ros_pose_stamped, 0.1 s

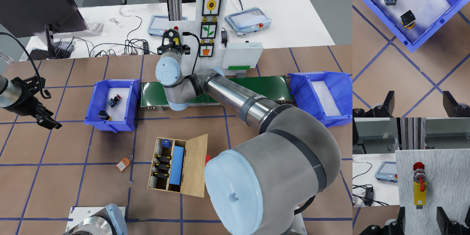R 789 5 277, 89 -5 -46, -6 -100 0, 45. L 436 473 271, 0 0 -100, -71 -71 0, 68. Camera 183 -26 814, 41 5 -91, -1 -100 -6
right_pose: {position: {x: 0.7893, y: 0.0049, z: 0.2767}, orientation: {x: 0.854, y: -0.023, z: 0.519, w: 0.016}}
right_gripper: {position: 0.0451}
left_pose: {position: {x: 0.4356, y: 0.4727, z: 0.2706}, orientation: {x: 0.924, y: -0.384, z: 0.000, w: 0.000}}
left_gripper: {position: 0.0676}

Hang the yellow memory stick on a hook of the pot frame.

right_pose: {position: {x: 0.8234, y: 0.0021, z: 0.2680}, orientation: {x: 0.854, y: -0.020, z: 0.519, w: 0.014}}
right_gripper: {position: 0.0455}
left_pose: {position: {x: 0.4359, y: 0.4727, z: 0.2706}, orientation: {x: 0.924, y: -0.383, z: 0.000, w: 0.001}}
left_gripper: {position: 0.0675}
